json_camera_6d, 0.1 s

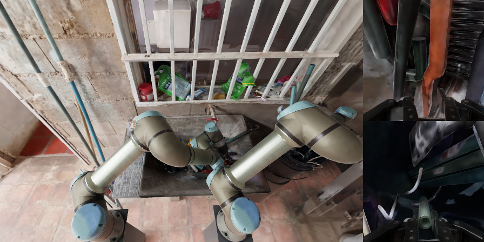R 838 181 1034, -2 73 68, 17 -67 72, 22. L 327 272 1088, 50 76 42, 10 -53 84, 37. Camera 1223, 1 -64 -77
{"right": {"position": [0.838, 0.181, 1.034], "rotation": [-0.985, -0.131, 0.110, 0.170, -0.668, 0.725], "gripper": 0.022}, "left": {"position": [0.327, 0.272, 1.088], "rotation": [-0.862, 0.374, 0.342, 0.103, -0.531, 0.841], "gripper": 0.037}}

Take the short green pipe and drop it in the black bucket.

{"right": {"position": [0.835, 0.210, 1.071], "rotation": [-0.986, -0.127, 0.105, 0.163, -0.669, 0.725], "gripper": 0.000}, "left": {"position": [0.331, 0.281, 1.094], "rotation": [-0.863, 0.373, 0.341, 0.104, -0.530, 0.842], "gripper": 0.037}}
